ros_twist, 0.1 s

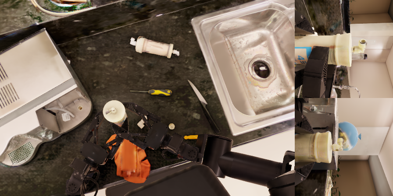R 336 59 212, 71 70 10, 70 -71 0, 56. L 339 59 169, 70 -71 -3, -71 -70 1, 62. Camera 167 12 1148, 20 -6 -98, -29 -96 0

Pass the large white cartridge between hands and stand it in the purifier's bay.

right_twist: {linear: {x: 0.000, y: 0.000, z: 0.000}, angular: {x: 0.00, y: 0.00, z: 0.00}}
right_gripper: {position: 0.016}
left_twist: {linear: {x: 0.004, y: 0.003, z: 0.003}, angular: {x: 0.00, y: 0.00, z: 0.00}}
left_gripper: {position: 0.022}
